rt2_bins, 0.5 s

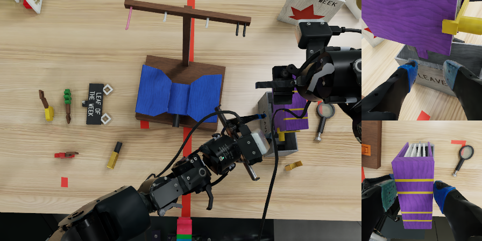R 327 -194 212, 21 1 -98, 4 -100 0, 40. L 284 -168 105, 55 -80 -26, -83 -49 -25, 31. Camera 132 7 822, 22 0 -98, 1 -100 0

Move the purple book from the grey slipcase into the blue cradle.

0 120 132 138 164 35 112 255 126 183 166 126 177 163 89
